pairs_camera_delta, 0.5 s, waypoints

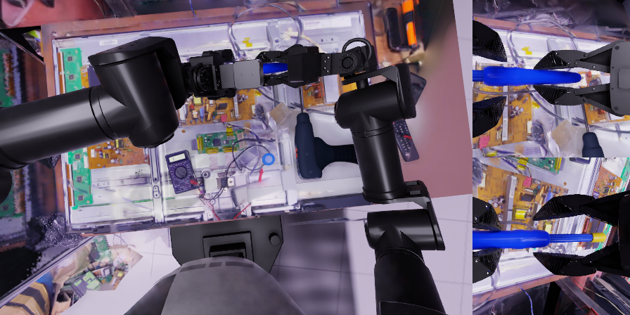R 52 -231 627, -72 -19 67, -9 -93 -36, 24. L -7 -216 609, 37 -35 86, 8 93 35, 50. Camera 760, 2 -3 -100

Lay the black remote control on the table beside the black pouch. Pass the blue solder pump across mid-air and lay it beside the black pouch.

R: position x=+97 y=+14 z=+23 rotation rx=-2.2 ry=+1.5 rz=+22.2 grip=-24 | L: position x=-51 y=+63 z=-1 rotation rx=-6.4 ry=-0.9 rz=+20.5 grip=+35
